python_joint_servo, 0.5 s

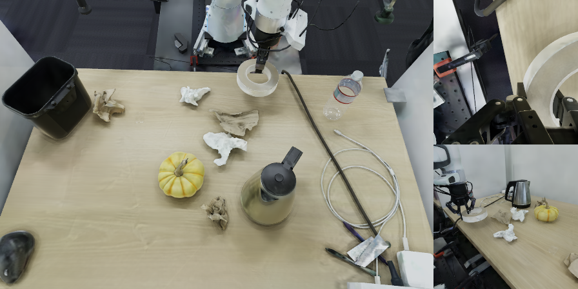R joints 7 -26 16 -171 9 146 117, 291 105 68, 0 -1 -100, 97 -24 0, 30. Camera 928 -44 766, -45 1 -89, 0 100 1
arm.servo_j([0.123, -0.450, 0.288, -2.988, 0.166, 2.551, 2.035])
arm.gripper.move(0.030)

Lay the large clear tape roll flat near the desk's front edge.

arm.servo_j([0.084, -0.218, 0.331, -2.978, 0.138, 2.775, 2.096])
arm.gripper.move(0.000)
